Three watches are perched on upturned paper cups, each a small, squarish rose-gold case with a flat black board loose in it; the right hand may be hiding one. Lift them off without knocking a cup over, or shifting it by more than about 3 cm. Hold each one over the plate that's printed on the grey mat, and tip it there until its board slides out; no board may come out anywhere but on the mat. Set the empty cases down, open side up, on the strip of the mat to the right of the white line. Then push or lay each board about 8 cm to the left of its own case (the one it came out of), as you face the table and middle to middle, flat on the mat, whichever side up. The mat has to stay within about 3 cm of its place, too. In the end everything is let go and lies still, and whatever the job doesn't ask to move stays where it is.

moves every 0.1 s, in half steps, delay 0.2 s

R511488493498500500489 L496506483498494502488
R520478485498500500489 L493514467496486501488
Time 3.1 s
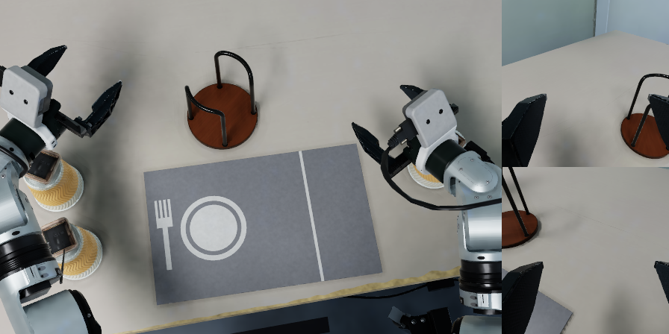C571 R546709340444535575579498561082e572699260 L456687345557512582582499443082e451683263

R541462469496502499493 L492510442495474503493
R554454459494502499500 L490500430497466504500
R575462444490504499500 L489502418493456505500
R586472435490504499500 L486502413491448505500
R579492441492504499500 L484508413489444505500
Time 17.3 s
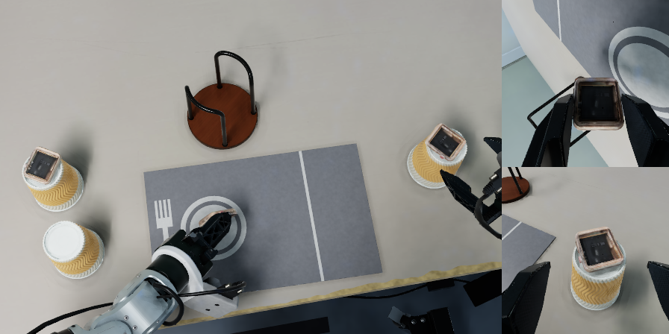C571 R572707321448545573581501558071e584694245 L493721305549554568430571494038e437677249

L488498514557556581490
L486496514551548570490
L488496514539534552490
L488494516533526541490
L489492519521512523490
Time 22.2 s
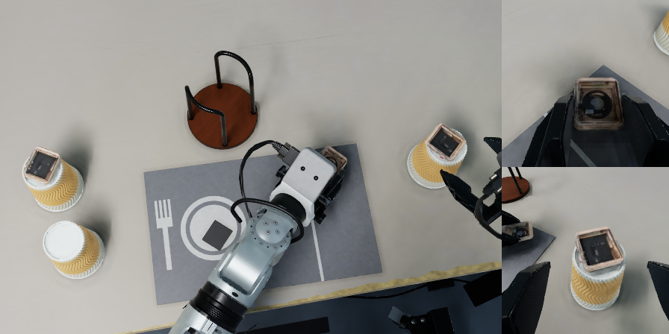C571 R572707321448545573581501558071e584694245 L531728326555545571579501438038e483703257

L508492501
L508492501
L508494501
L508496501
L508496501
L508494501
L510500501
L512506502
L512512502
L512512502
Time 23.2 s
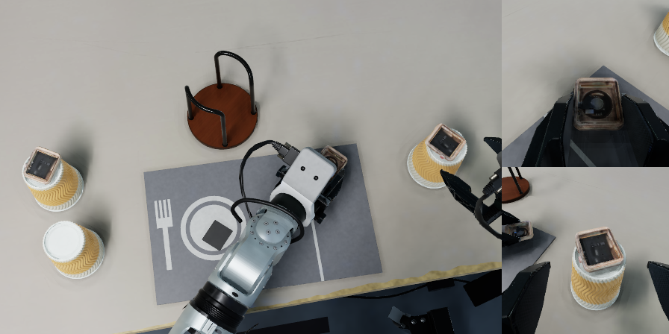C571 R572707321448545573581501558071e584694245 L532728326555545571579501438038e483703256

L512508502
L510506501
L510500501
L510498501
L510496501
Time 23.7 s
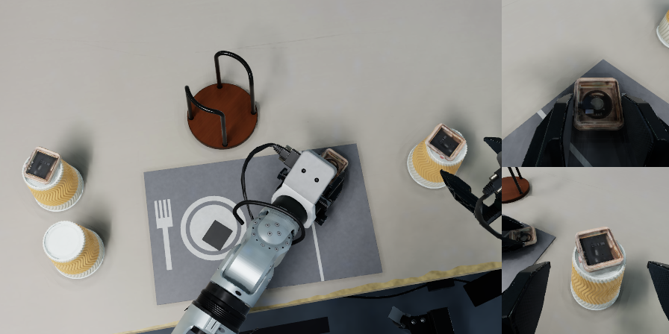C571 R572707321448545573581501558071e584694245 L532731326555545571579500439038e483703256

L508496501
L508496501
L508496501
L508496501
L508496501
L508494501
L506496501
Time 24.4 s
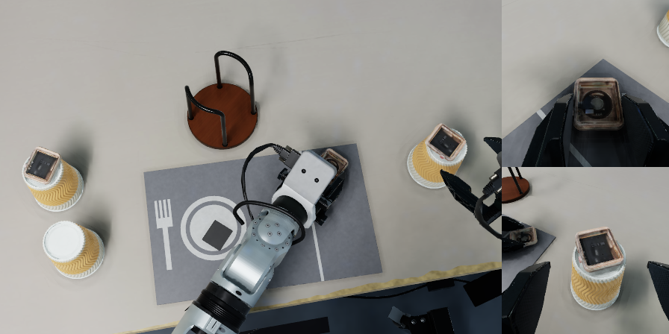C571 R572707321448545573582501558071e584694245 L532731326555545571579500438038e484703256

L504498501
L504498501
L504498501
L504496501
L504496501
L504496501
L504496501
L504496501
L504498501
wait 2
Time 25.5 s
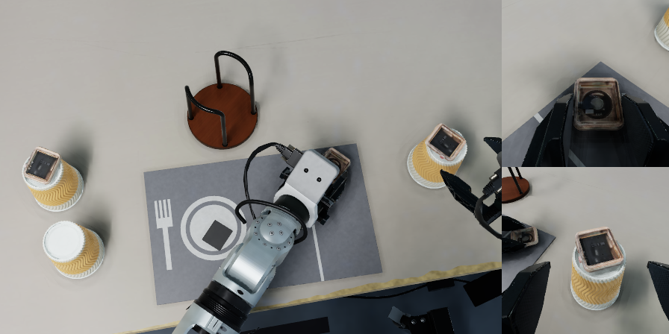C571 R572707321448545573582501558071e584694245 L533730327555545570578500438038e484703257

hold
hold
L500500500500500500514
L500498500500500500514
L500498500500500500512
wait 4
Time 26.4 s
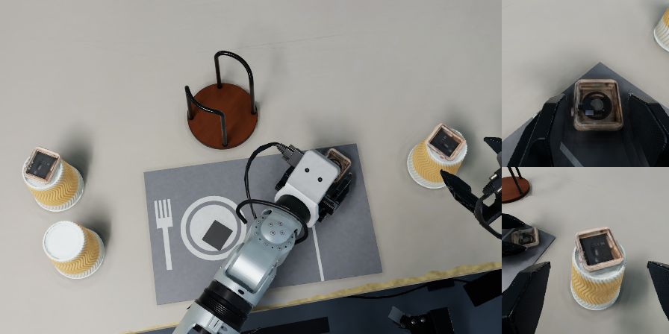C571 R572707321448545573582501558071e584694245 L533730327555545570578500438050e484703257

L491486493
L482472487
L454466469495498503500
L434472454491496505500
L410482439487494506500
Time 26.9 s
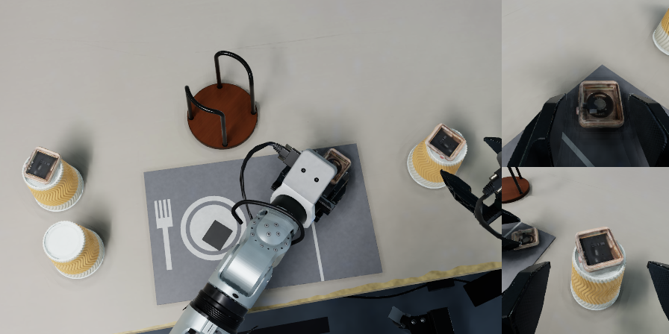C571 R572707321448545573582501558071e584694245 L530726325555545571579501438050e480704254

L397488431485492506500
L387498427485492508500
L387500427483492508500
L400500437485492506500
L413500445487494504500
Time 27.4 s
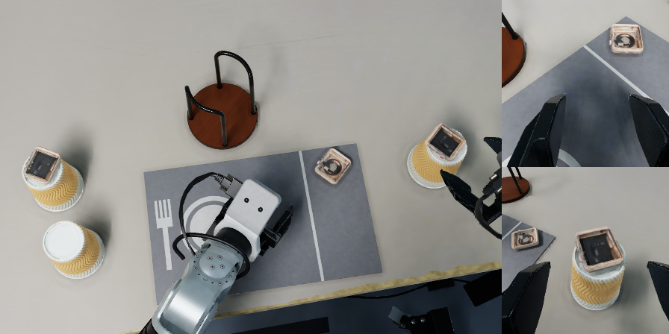C571 R572707321448545573582501558071e584694245 L507725310546556568582501443050e467708245

L431500458492494503500
L444500468493496503500
L463498479
L470502484
L481504489
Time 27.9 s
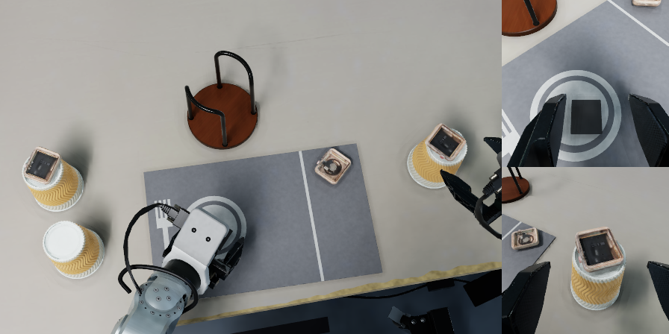C571 R572707321448545573582501558071e584694245 L493724302543561566584501445050e458707237

L487504494
L492504499
L492506497
L492506497
L492506497
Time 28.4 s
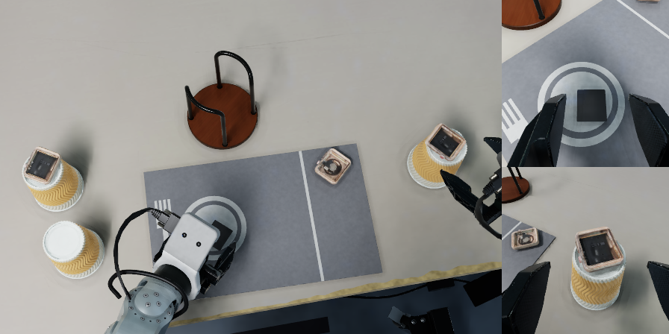C571 R572707321448545573582501558071e584694245 L492724301543561566584500445050e456706236

L492506497
L492506497
L492504499
L494504499
L496502499
L498504498
L498504500
L498504500
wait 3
L501512504
L505520509
L507532511
